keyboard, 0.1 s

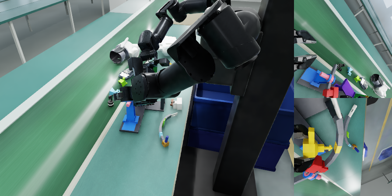R -7 641 994, -8 62 -78, -50 -70 -51, 40. L -116 517 743, -57 57 59, 81 30 50, 28. Camera 788, 0 57 82, 100 0 0

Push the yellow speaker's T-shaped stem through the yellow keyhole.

R> d2 s1 x12 L> x1
